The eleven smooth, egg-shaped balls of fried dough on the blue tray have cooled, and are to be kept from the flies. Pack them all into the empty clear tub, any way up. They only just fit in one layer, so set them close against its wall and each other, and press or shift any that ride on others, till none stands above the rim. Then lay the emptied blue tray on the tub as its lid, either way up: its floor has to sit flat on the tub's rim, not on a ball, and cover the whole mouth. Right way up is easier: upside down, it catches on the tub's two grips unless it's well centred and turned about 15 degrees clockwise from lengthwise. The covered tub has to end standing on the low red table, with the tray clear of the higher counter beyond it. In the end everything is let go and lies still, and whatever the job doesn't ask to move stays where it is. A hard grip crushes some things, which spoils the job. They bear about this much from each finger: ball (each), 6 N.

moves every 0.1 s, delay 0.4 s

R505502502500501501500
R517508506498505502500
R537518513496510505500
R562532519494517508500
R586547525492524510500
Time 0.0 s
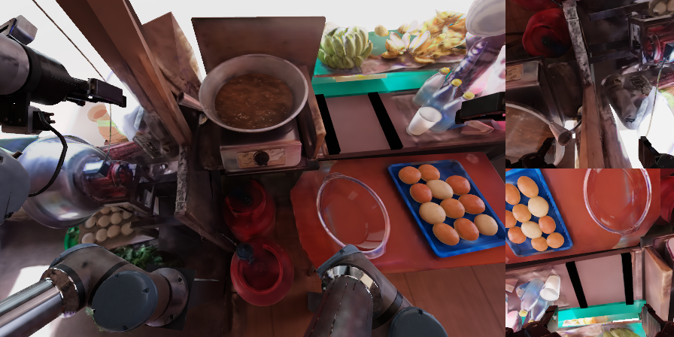C562 R595581319507587549401501513087 L411582337504587550400499510087

R608565527490531513500
R589555521492525510500
R600570519490529511500
R609587515489533512500
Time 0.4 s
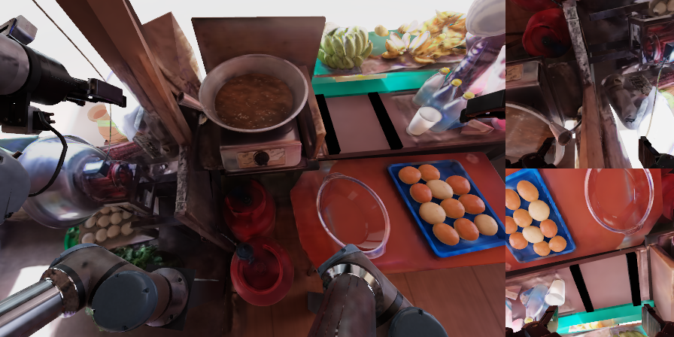C562 R603585321507588546402498520087 L411582337504587550400499510087

R588573511491527510500
R599593507490532511500
R572571503492524508500
R583592498490529509500
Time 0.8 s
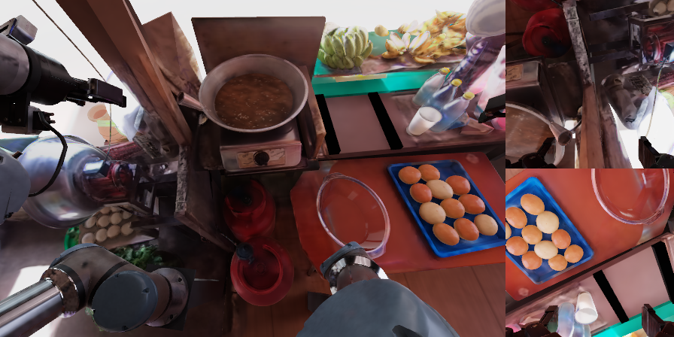C562 R626600327508592537410491542087 L411582337504587550400499510087

R590612491489534510500
R573594491491528508500
R576611484489532509500
R573621477488533509500
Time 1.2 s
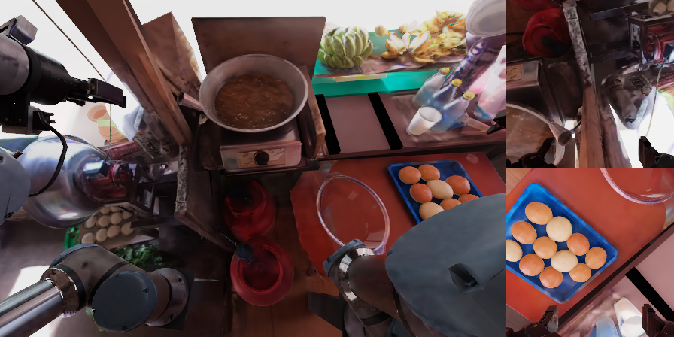C562 R648620330508596527424488564087 L411582337504587550400499510087

R557598480491526507500
R554606475490527506500
R547607472490527506500
R541606469490527505500
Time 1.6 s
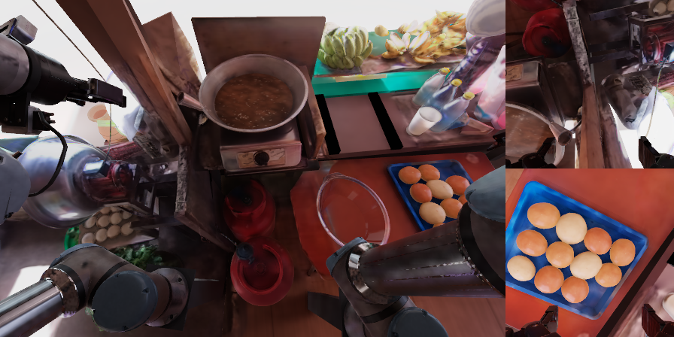C562 R667645328506598517443489582087 L411582337504587550400499510087

R534597470491524505500
R524575476493519503500
R516550483495512502500
R509529490497507501500
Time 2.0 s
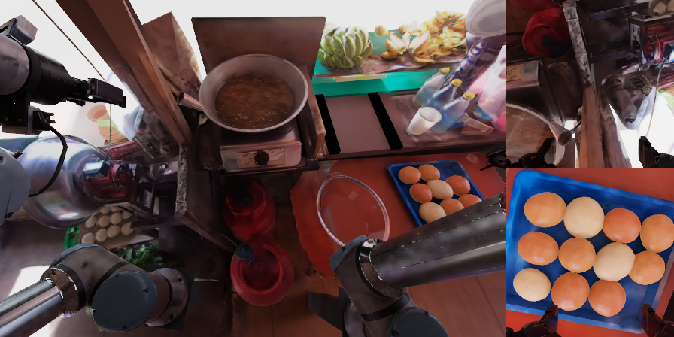C562 R681670322503600508464494593087 L411582337504587550400499510087

R506515494499504500500
R503507497
R503503498
R501502499
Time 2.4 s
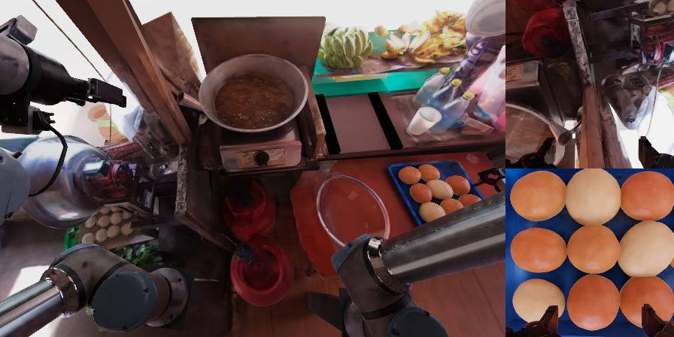C562 R687690316500600501481499598087 L411582337504587550400499510087

hold
hold
hold
hold
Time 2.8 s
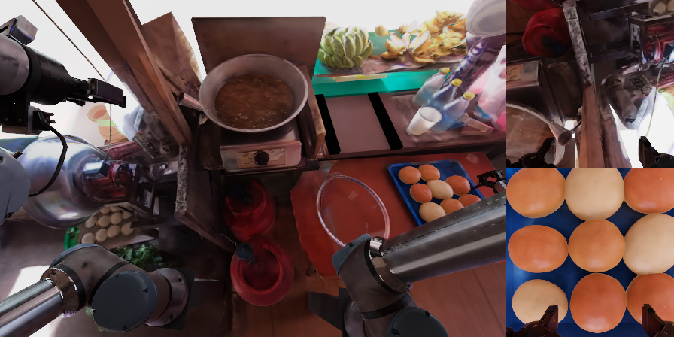C562 R688692316500600500483500599087 L411582337504587550400499510087

hold
R501505501500500501479
R502511503500501501479
R502511503500501500479
R502514503
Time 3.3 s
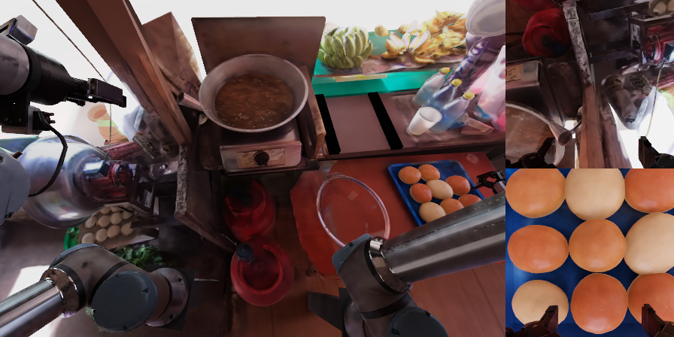C562 R688693315500600500483500599087 L411582337504587550400499510087

R502517503500501500492
R501520502
R500522502
R500524501
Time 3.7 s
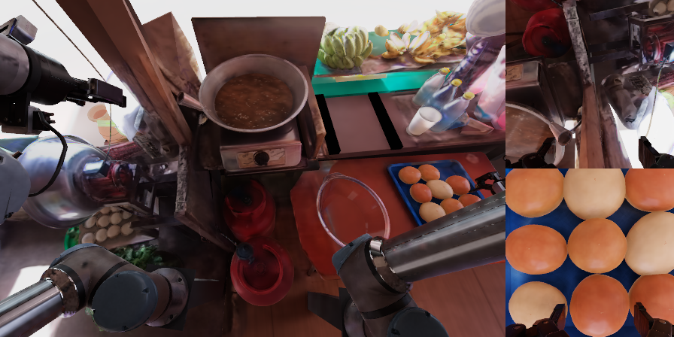C562 R688695315500600500484500599070 L411582337504587550400499510087

R499522501
R499517501500500500490
R499511501500500500490
R499506501500500500490
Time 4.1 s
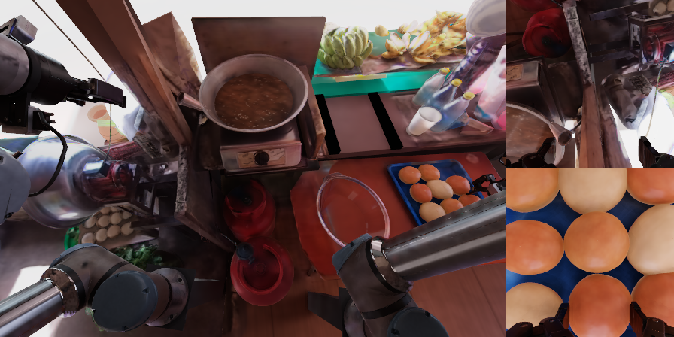C562 R689699316500600500485500599066 L411582337504587550400499510087

R500503501
hold
hold
hold
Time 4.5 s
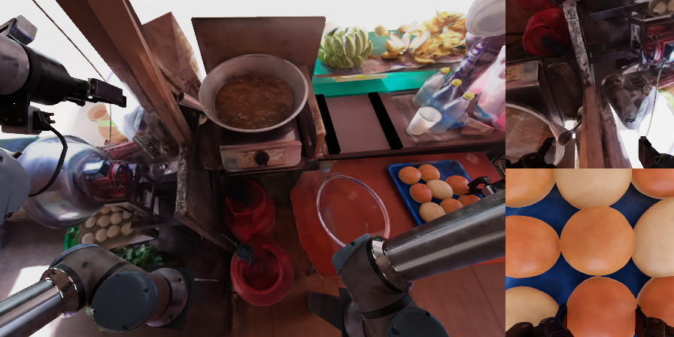C562 R689704316500600500485500599062 L411582337504587550400499510087

hold
hold
hold
hold
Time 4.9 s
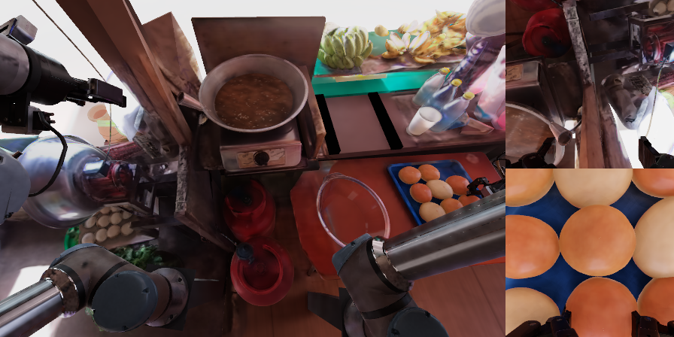C562 R689704316500600500485500599057 L411582337504587550400499510087

hold
R500489500
R500480500
R500465500
R500453500
R487440498500492499500
R475430496500484499500
R456429493500476500500
R441433489500471500500
R450451491500477500500
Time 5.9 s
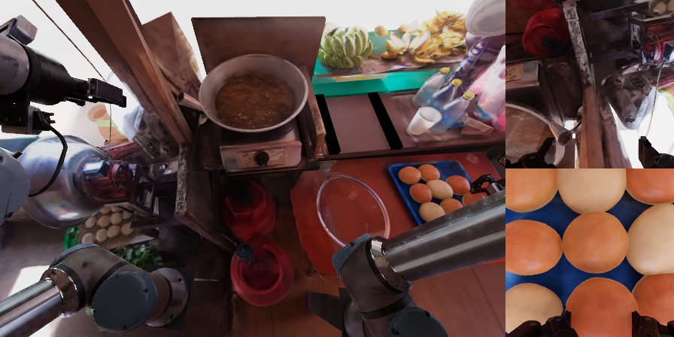C562 R689697316499600500485500599057 L411582337504587550400499510087

R463468493500484500500
R478483495500491500500
R488492497500495500500
R494496498
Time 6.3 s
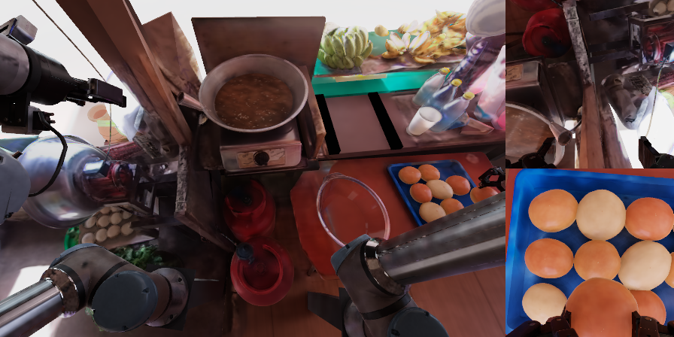C562 R680681315500600500468500595057 L411582337504587550400499510087

R496499499
R498500499
hold
hold
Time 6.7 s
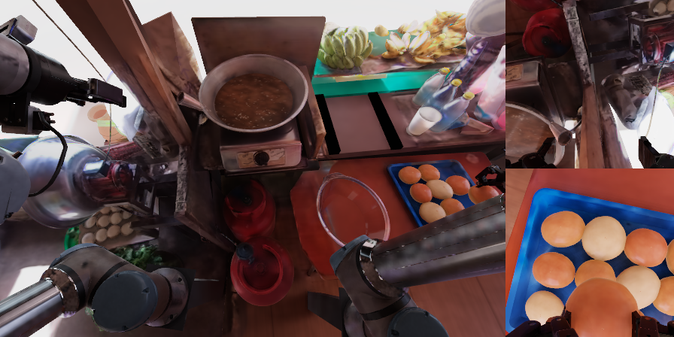C562 R674675314500600500459500591057 L411582337504587550400499510087

hold
hold
hold
R489499503
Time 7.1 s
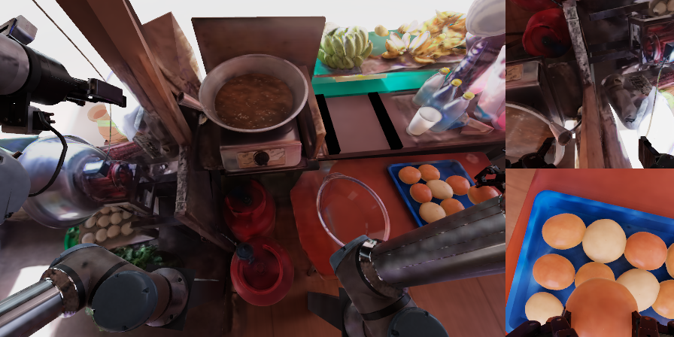C562 R673675313500600500458500591057 L411582337504587550400499510087

R456496510500499500500
R408493516500497500500
R355492515500494500500
R372494511500495500500
R342499499500493500500
R381501495500495500500
R356508479500494500500
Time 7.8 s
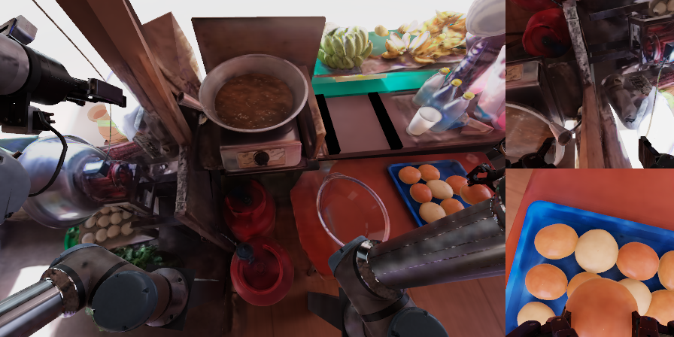C562 R663674315500600500457500590057 L411582337504587550400499510087

R391507480500495500500
R370515464500494500500
R403513470500495500500
R391519456500494500500
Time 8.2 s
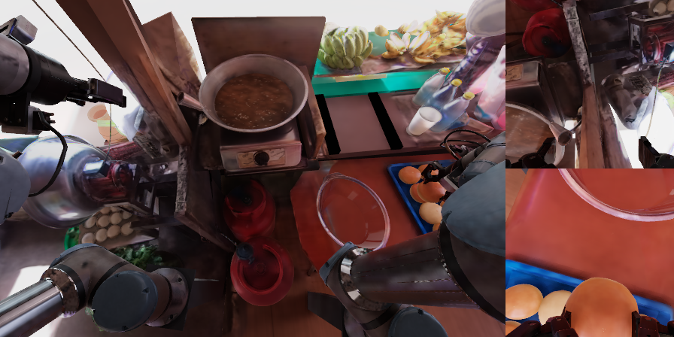C562 R629673317500600500453500588057 L411582337504587550400499510087

R396522450500495500500
R411521453500495500500
R436516464500497500500
R461511476
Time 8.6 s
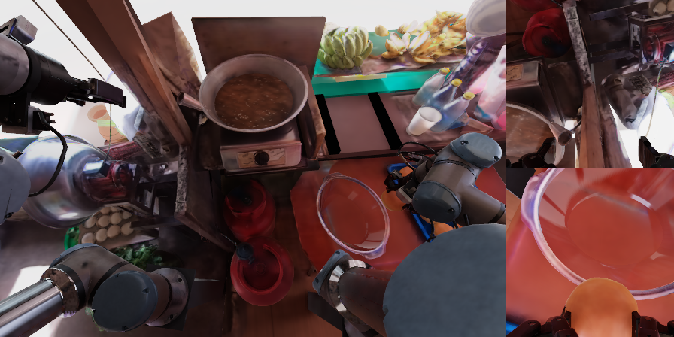C562 R600676310500600500449500586057 L411582337504587550400499510087

R480506487
R490503494
R495501497
R498501499
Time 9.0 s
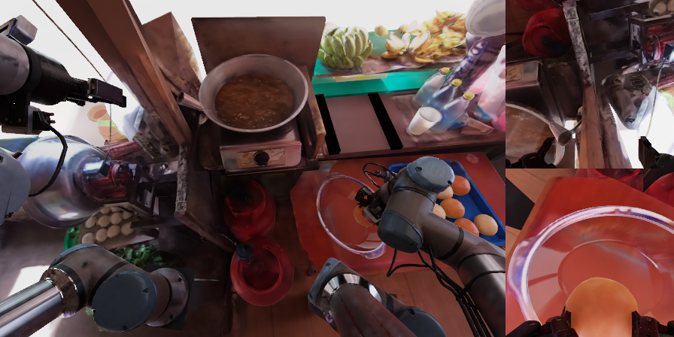C562 R579680299500600500445500584057 L411582337504587550400499510087

hold
hold
hold
hold
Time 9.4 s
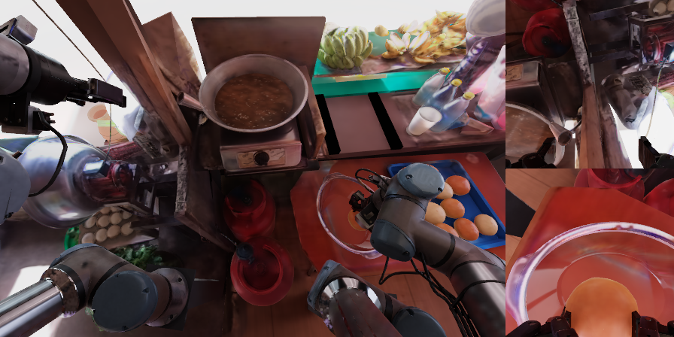C562 R575681297500600500445500584057 L411582337504587550400499510087

R500506501
R500512501
R500517501
R500521501
R500523501
R500524501500499500500
R500524502
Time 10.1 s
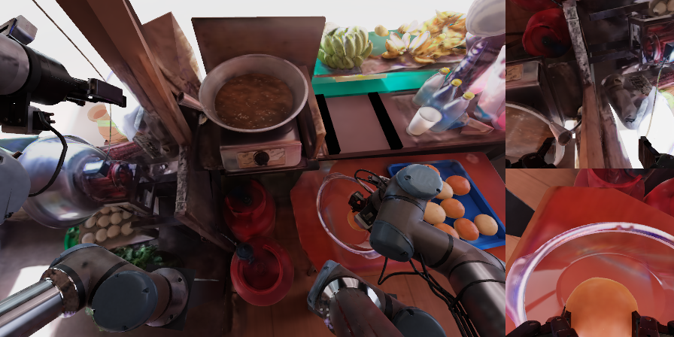C562 R575683297500600500445500584057 L411582337504587550400499510087

R500519501
R500519501
R500520500
R500522500
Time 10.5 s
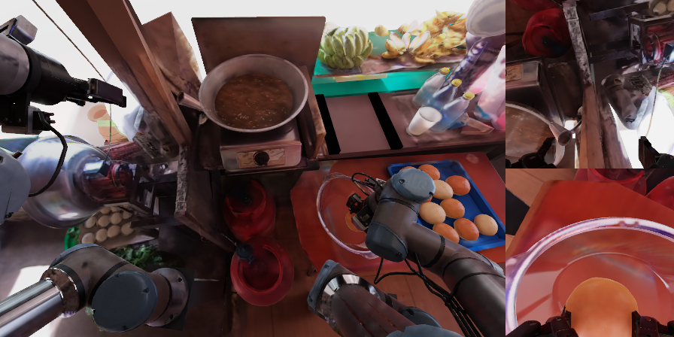C562 R575688297500600500445500583057 L411582337504587550400499510087

R500523500
R500524500
R500521500
R500515500500500500506
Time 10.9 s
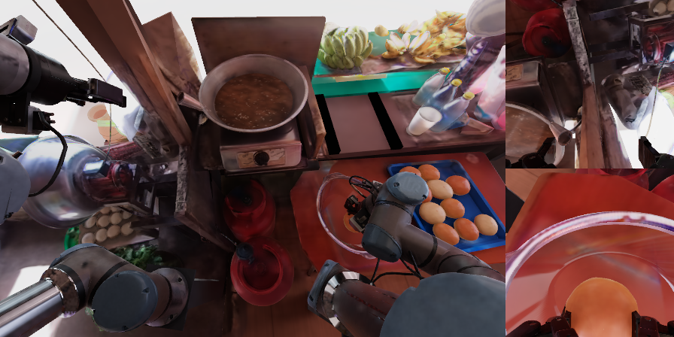C562 R575693298500600500444500583057 L411582337504587550400499510087

R500509500500500500506
R500505500500500500506
R500502500500500500506
hold
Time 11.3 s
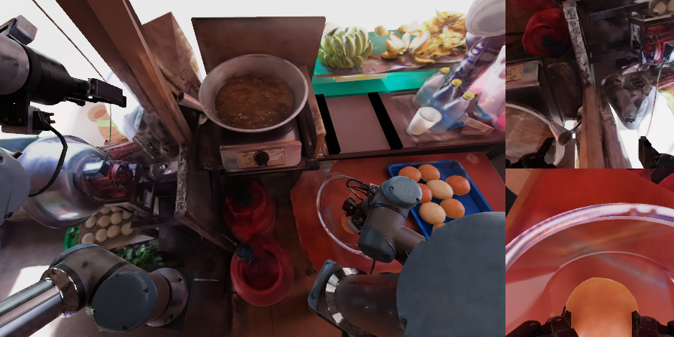C562 R575698298500600500444500583057 L411582337504587550400499510087

hold
hold
hold
hold
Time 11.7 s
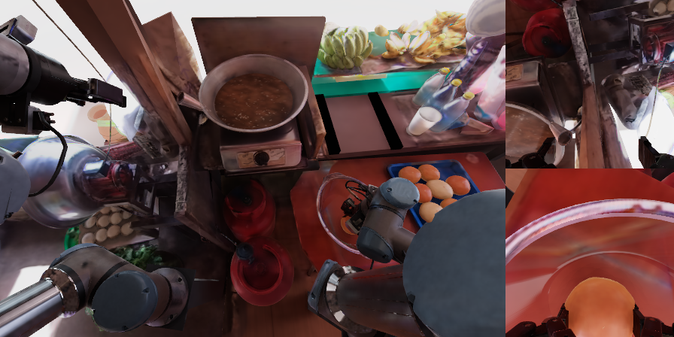C562 R575700298500600500444500583062 L411582337504587550400499510087

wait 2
R500488500
R500475500
R500457500
R500442501
R512430504498492502506
R524423508496485503506
R541425513495478505506
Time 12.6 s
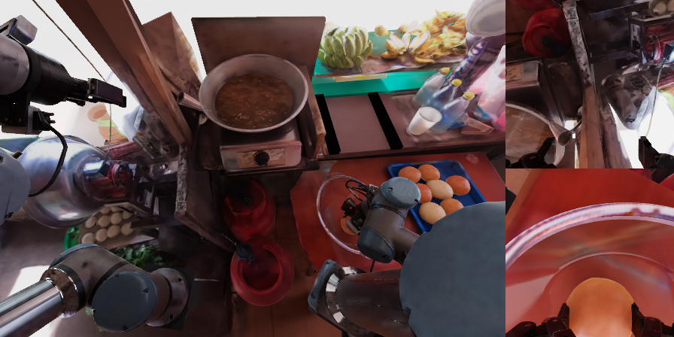C562 R575698298500600500444500583062 L411582337504587550400499510087

R555429517493473506506
R547448514495478505500
R535465510496485503500
R521480505498491502500
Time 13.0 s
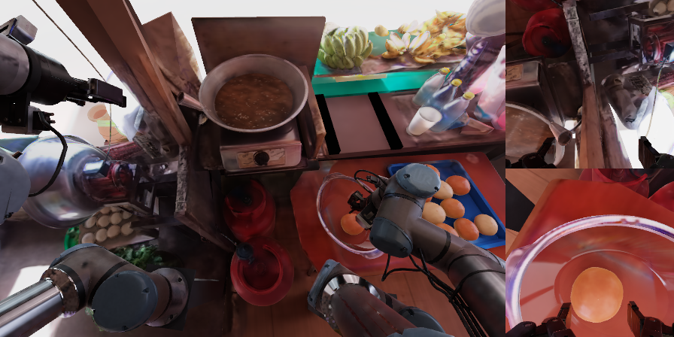C562 R577683299499600498440501580065 L411582337504587550400499510087

R511490502499496501500
R506495501
R503497501
R502499500
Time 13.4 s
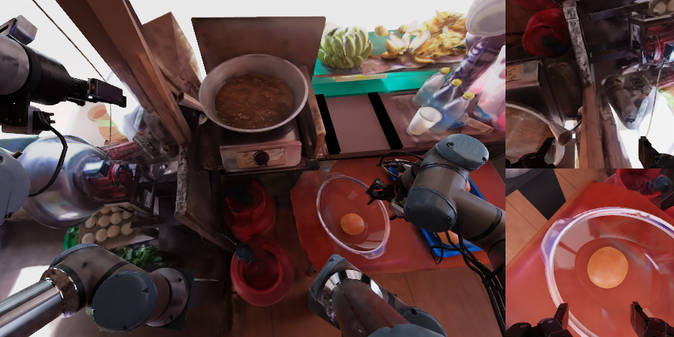C562 R588669302495600493426501567068 L411582337504587550400499510087

hold
hold
hold
hold
